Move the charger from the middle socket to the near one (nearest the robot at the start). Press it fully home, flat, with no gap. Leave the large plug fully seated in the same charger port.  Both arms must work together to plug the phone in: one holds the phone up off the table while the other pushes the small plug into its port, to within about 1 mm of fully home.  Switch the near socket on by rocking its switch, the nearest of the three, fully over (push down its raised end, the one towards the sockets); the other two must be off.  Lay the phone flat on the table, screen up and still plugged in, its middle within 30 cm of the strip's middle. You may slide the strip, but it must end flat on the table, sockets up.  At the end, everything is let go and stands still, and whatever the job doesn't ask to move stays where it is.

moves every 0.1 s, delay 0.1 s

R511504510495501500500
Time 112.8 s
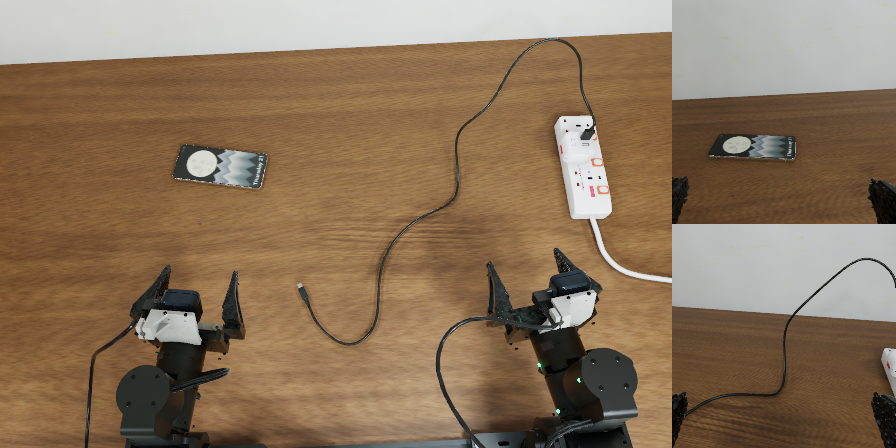C567 R560678308482509598598498518086 L453678306512510599599500488086

R522508520491503499500
R527513525486502499500
R513503517492497499500
R511489519496496498500
R516484524497497497500
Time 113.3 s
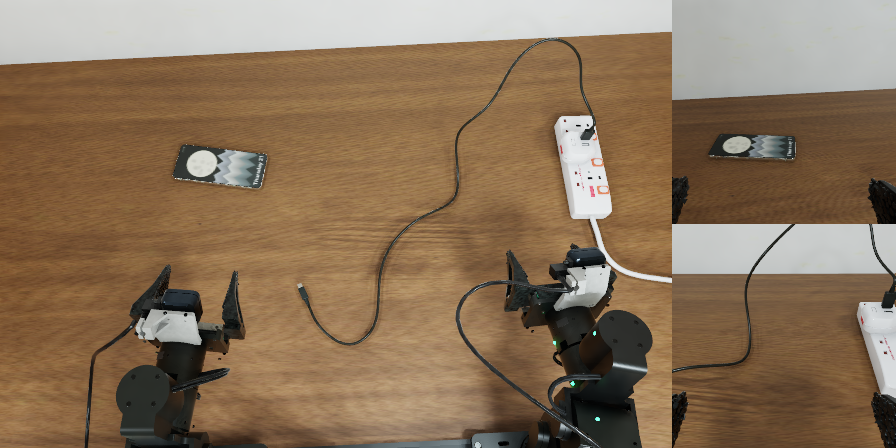C567 R570687315490527596599502510086 L453678306512510599599500488086

R525488530493499497500
R518488523496498497500
R518487524497498497500
R522486528497499496500
R530488534495500496500
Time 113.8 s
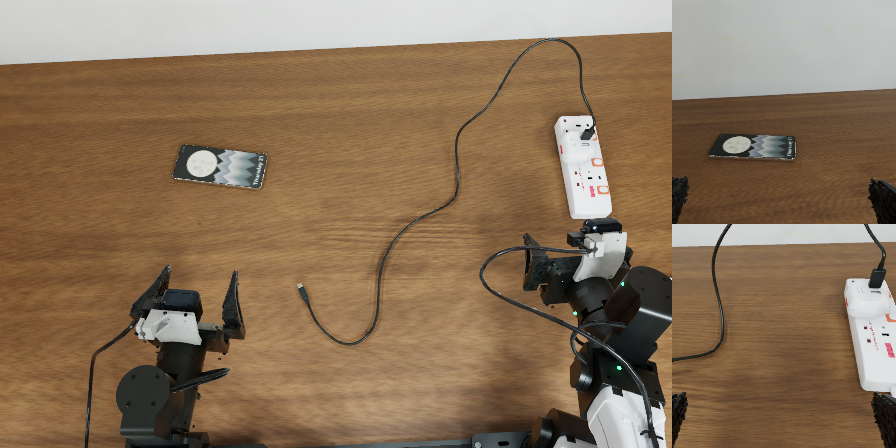C567 R579690323492542591600503508086 L453678306512510599599500488086

R522489526497500496500
R522489526497500496500
R526491529495501496500
R534494534492502496500
R527492527495502496500
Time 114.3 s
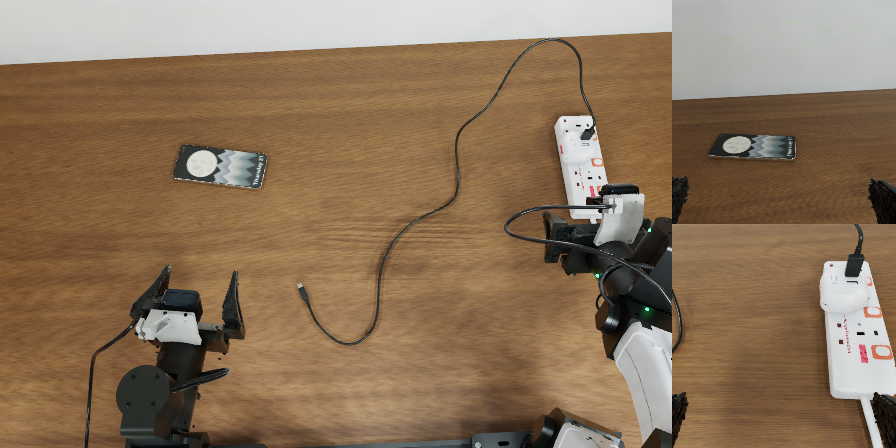C567 R588694333494555583600504505086 L453678306512510599599500488086

R528493528496502495500
R529497531493503495500
R533500534492504495500
R525495525496503495500
R518496523501502495500
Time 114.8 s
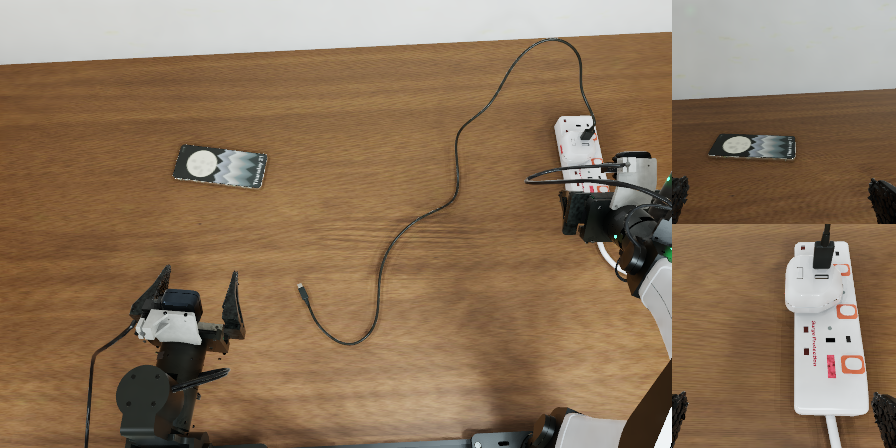C567 R597698342497567574600503502086 L453678306512510599599500488086

R513498523503501496500
R511501525502501497500
R509499524502501497500
R508495523504500497500
R506493522504500497500
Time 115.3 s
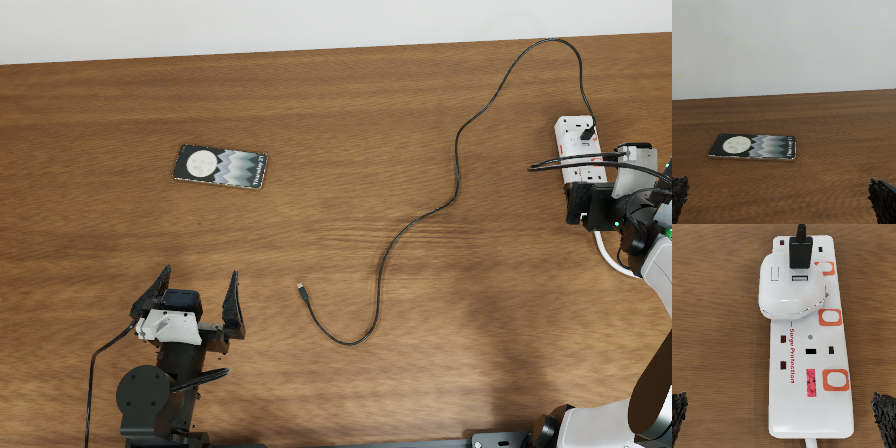C567 R600702347500569573600501500086 L453678306512510599599500488086

R504493520504500498500
R503493520504499498500
R503493520504499498500
R503493520504500499500
R503492518504500499500
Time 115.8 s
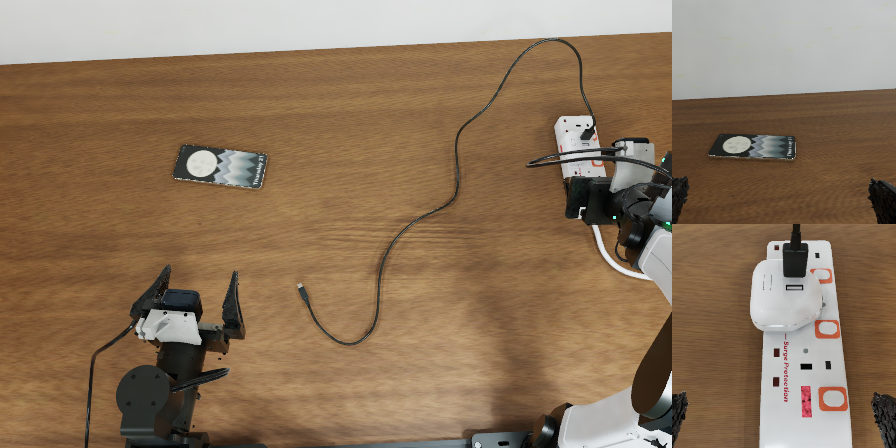C567 R601704351500568573600500500086 L453678306512510599599500488086

R503490516504500499500
R502489514504500499500
R502488514504500499500
R502488513504500499500
R502488513504500499500
R502488513503500499500
R502489513503500499500
R502489513504500499500
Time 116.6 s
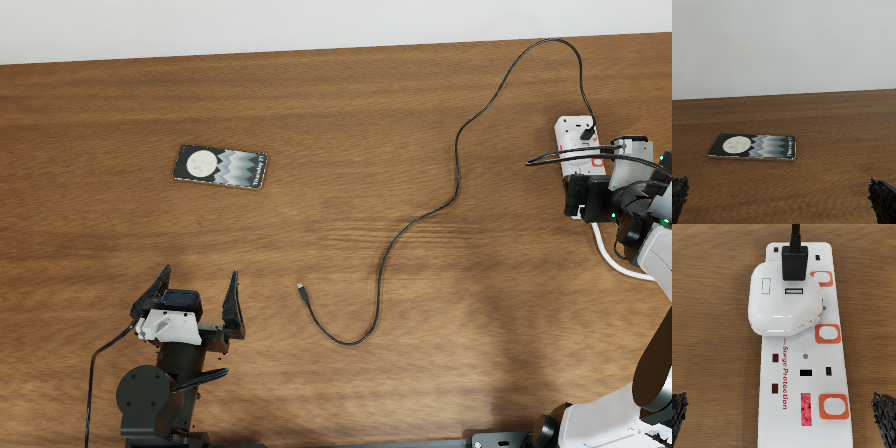C567 R601704352500568573600500500086 L453678306512510599599500488086

R501490512503500499500
R501490512503500499500
R501491512503500499500
R502490512503500499500
R502491511503500499500
R502490512503500499500
R502491512503500499500
R502491512503500499500
R502490512503500499500
R502490512503500499500
R502490512503500499500
R502490512503500499500
R501490512503500499500
R501492509
R501496505
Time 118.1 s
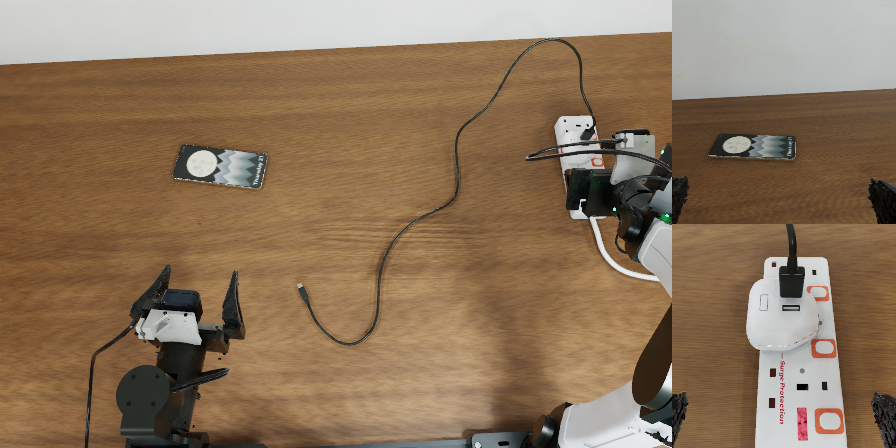C567 R602703354501567574600499500086 L453678306512510599599500488086

R501498504
R501498504
R501504513
R500509522
R500515529501500500495
R500516529501500500495
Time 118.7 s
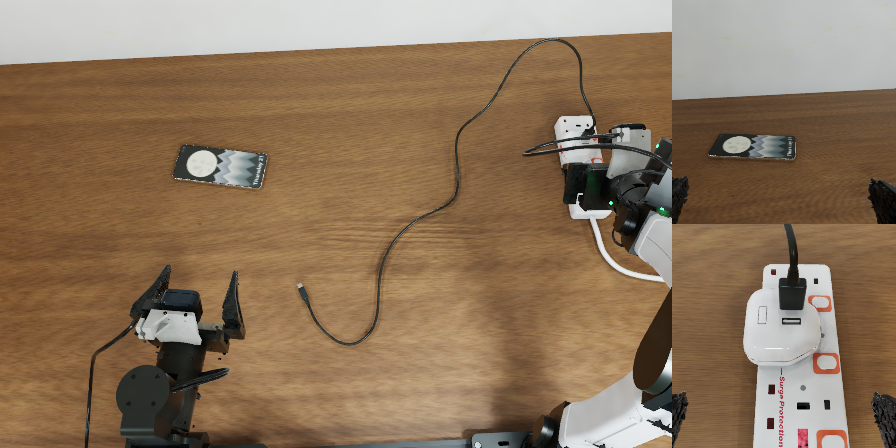C567 R602705358501567574600498501085 L453678306512510599599500488086

R501514528501500500493
R501511524501500500495
R500508521
R501504514
R500503513
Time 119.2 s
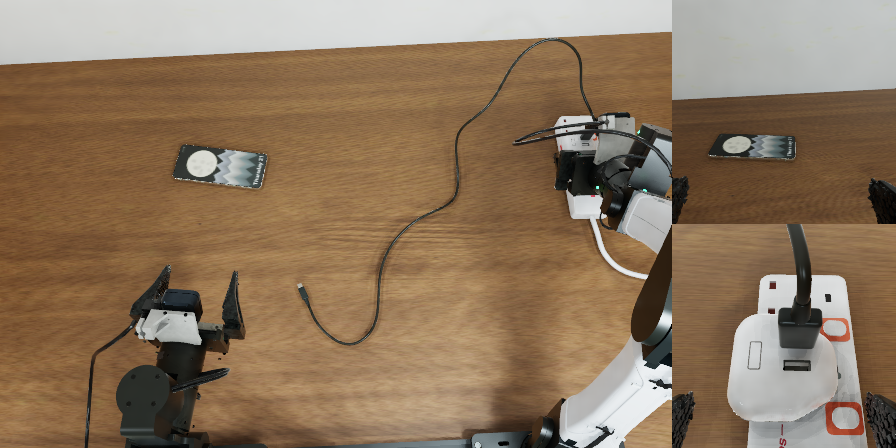C567 R601712367500567574600499502079 L453678306512510599599500488086

R501502512
R501503513
R500503512
R500503511
R500503511
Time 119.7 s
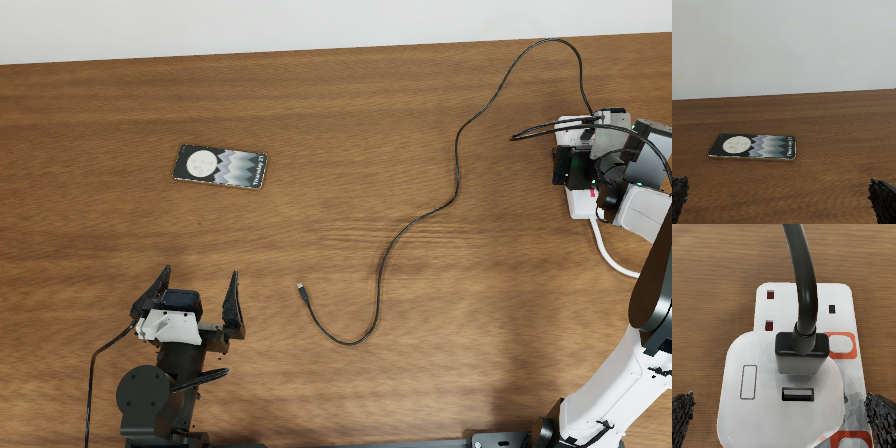C567 R601714370500567574600499501079 L453678306512510599599500488086

R501503511
R501502509
R500500506
R500500504501501500460
R500500504501501500460
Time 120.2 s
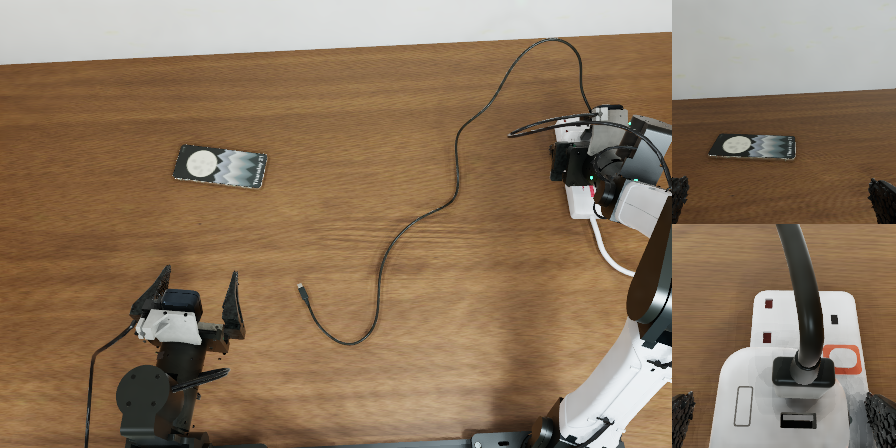C567 R602715373500567574600499501069 L453678306512510599599500488086

R500500503501500500460
R500500503501500500460
R500500503501500500460
R500500503501500500460
R500500503
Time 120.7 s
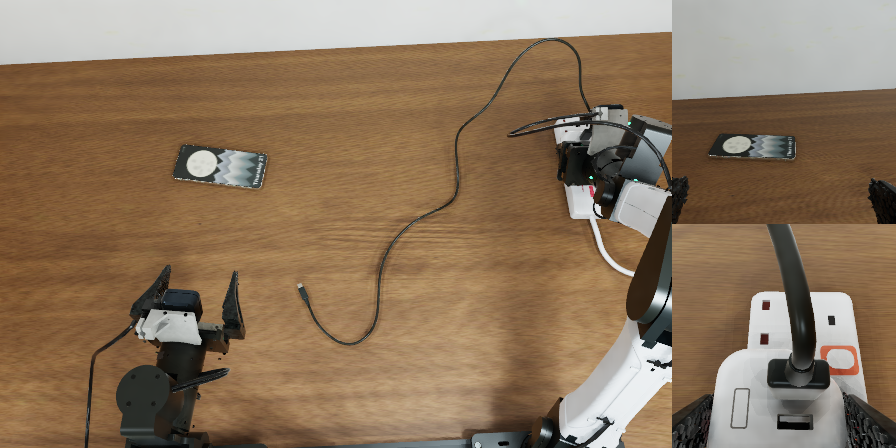C567 R602715373500567575600499501056 L453678306512510599599500488086

R500500503
R500500503
R499500502
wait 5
R493500494500498500490 L513495504498507501493
R486500487500497500490 L526490508496515502493
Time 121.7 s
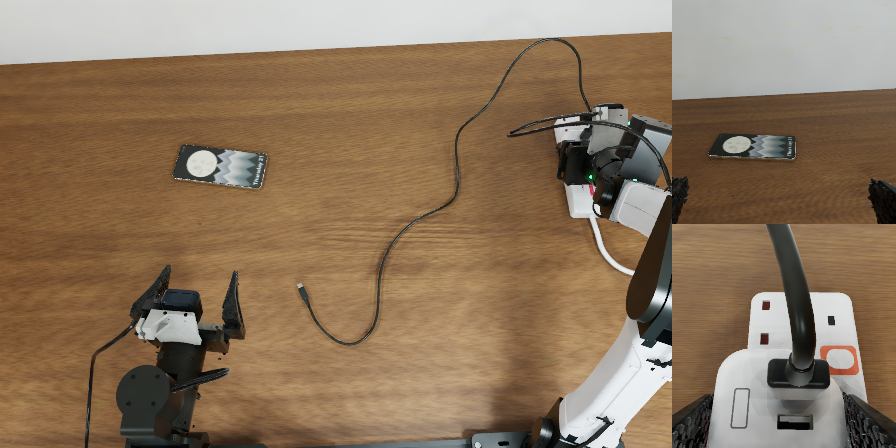C567 R602715373501566575600498500056 L453678306512510599599500488084

R479500480499495500490 L537486511494521503489
R474500472499494501490 L543475510497525504492
R471500468498493501490 L546474510500527504489
R471500467498493501490 L548480510500528503492
R472500468498492501490 L549491510500528502488
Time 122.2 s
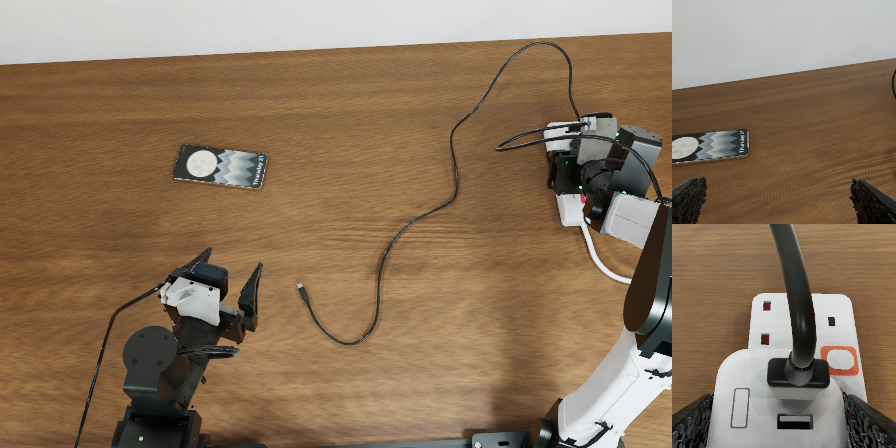C567 R596715368499565576600498504056 L465677310535521591594500465067

R472499468499492501490 L549497510500527501491
R478499474499493501490 L537497506501521501500
R478499474499493501490 L536499506501520500492
R477499473499493501490 L539499508503521499492
R478499475499493501490 L534499507502519499500
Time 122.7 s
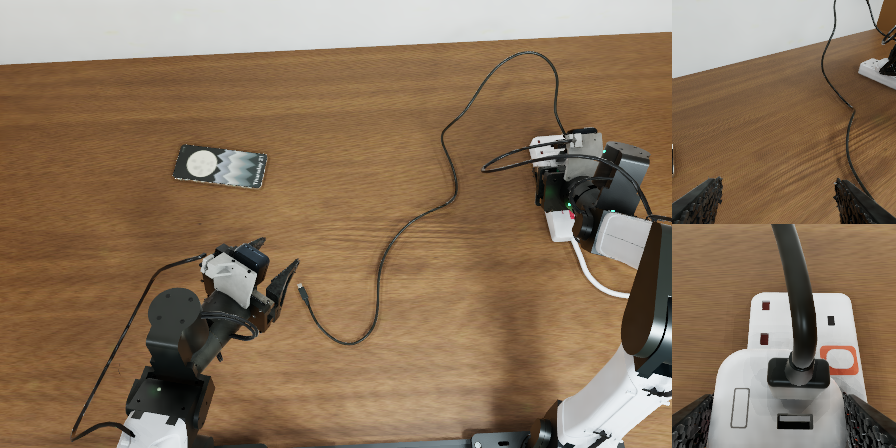C567 R589715361495566575600498508056 L480681314558525578580498441051

R477498475499493501490 L535505506500520500492
R476498473500492501490 L539501509502522499492
R478498474500493501490 L535499509502519499500
R478498474500493501490 L536503507502520499492
R478498474500493501490 L540503508503522498492
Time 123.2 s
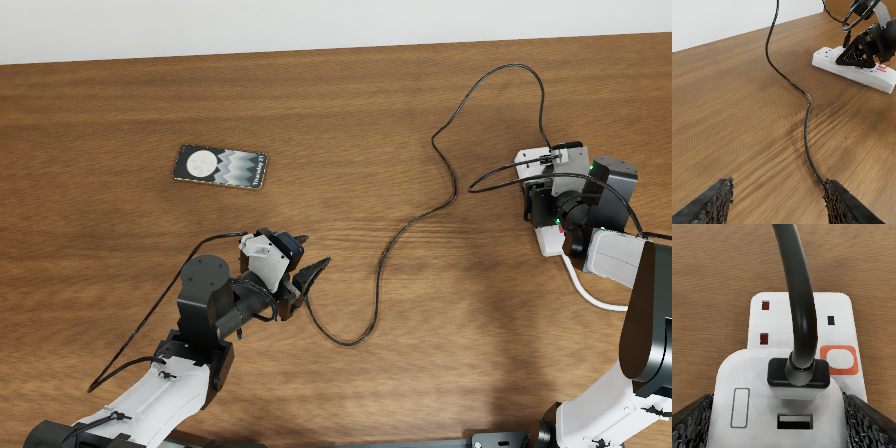C567 R583715355492566575599498513056 L492689317574529561565493425040

R480498476500493501490 L535502508502519499500
R479497475500493501490 L535504507501520499491
R478497473500493501490 L539504508502522498492
R479497475500493501490 L534504507503520498500
R480497476500493501490 L535505506503521498492
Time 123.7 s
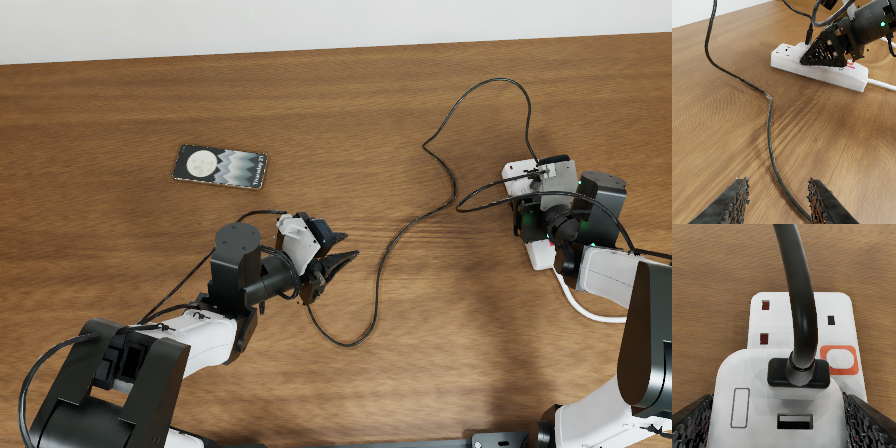C567 R577715349488567574598498518056 L505695321585531542547489413027

R479497475501493501490 L538505507503522497492
R481497476501494501490 L534504506502519497500
R480496476501493501490 L535507505501521498492
R480496475500493501490 L538507507501523498492
R482496477501494501490 L534504507503520497500
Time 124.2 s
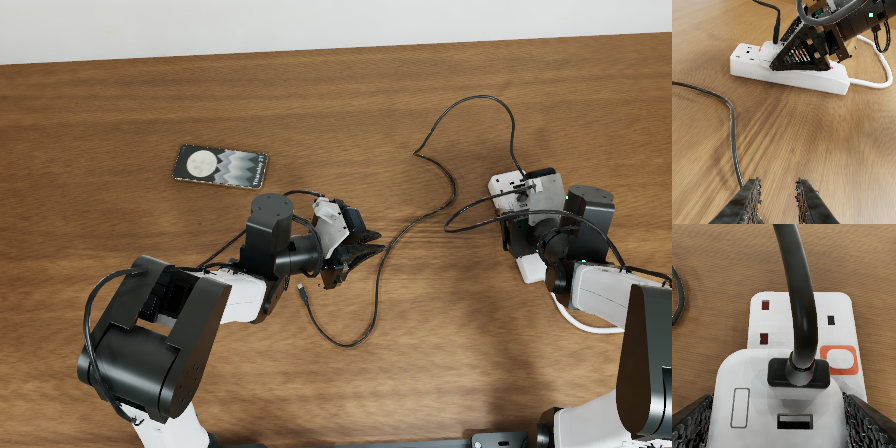C567 R571715343484567573597498523056 L517701324593531521527484405014

R481496476501494501490 L535501507504515496500
R480496474501494501490 L538502509503511497500
R484496478501495501490 L531501508502508498500
R491496485501497501490 L531501511502505498495
R496496491 L534501516501503498495
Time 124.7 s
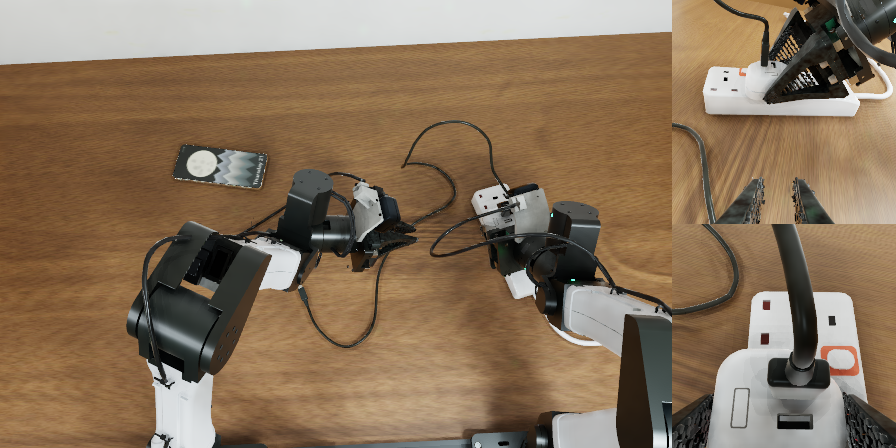C567 R564715337480567571596498529056 L529704328595529507512486402011

R497496491 L529501514
R497496491 L529501514
R498496491 L528501516
R498496491 L530501518
R498496491 L522502511
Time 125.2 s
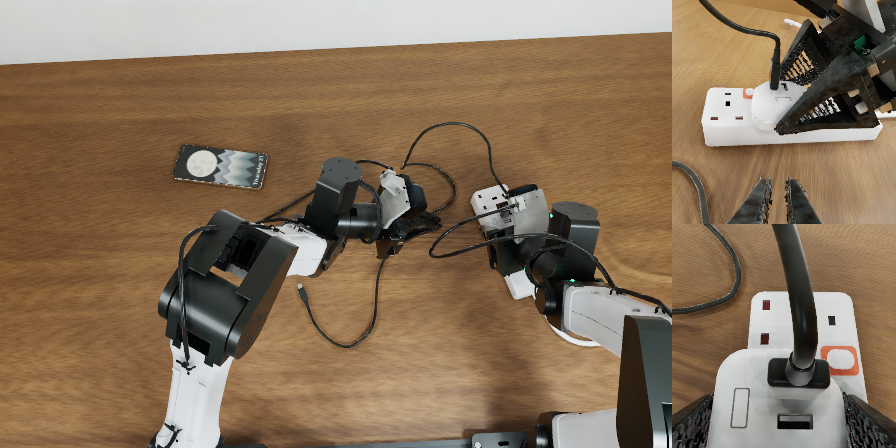C567 R564715337479567571596498529056 L540704333596528506510486401005

R498496491 L518502510500500500495
R498496491 L517502509500500500495
R498496494 L518501509
R498496498 L517502507
R498496500 L515502507
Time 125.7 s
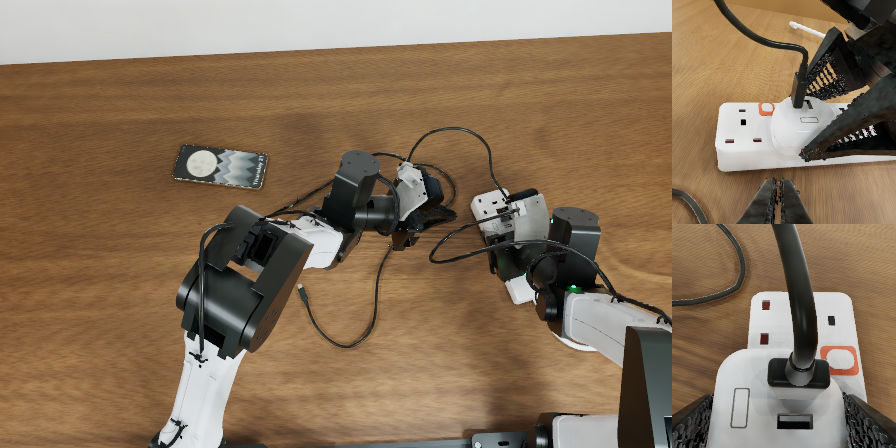C567 R564715334479567571596498529056 L546705337596528506510486401000

R499497500 L514502507
R499498500 L514501507
R499498500 L514501506
R499498500 L512501504
R499498500 L510501503
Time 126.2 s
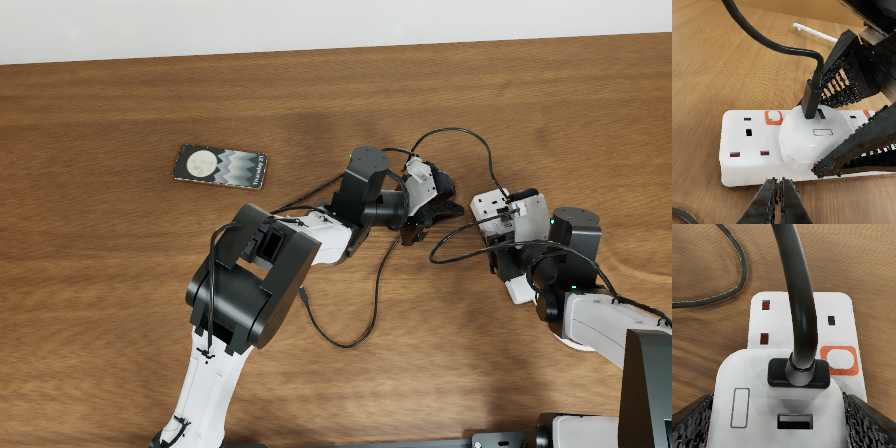C567 R564714334479567571596498530056 L549705339596528506511486402000

R499498500 L508501502
R499498500 L507501502
L507501502
L507501502
L507501502
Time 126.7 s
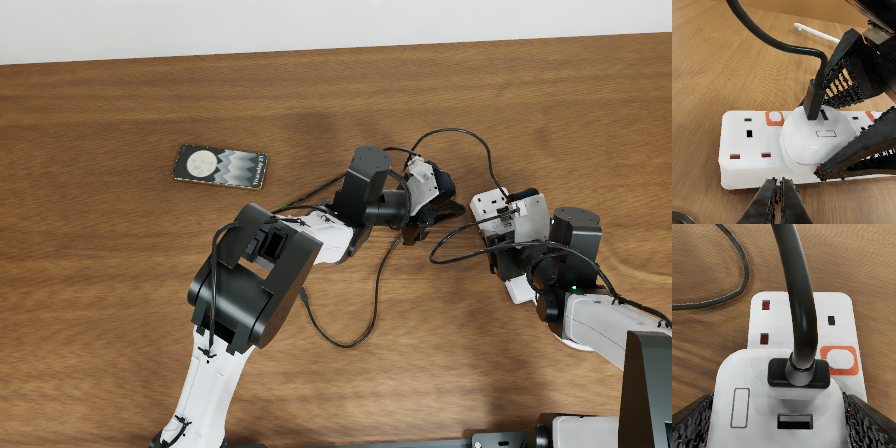C567 R564714334478566572595499530056 L549706339596528507511486402000

L507501501
L507501501
L505501500
L505500501
L504500501
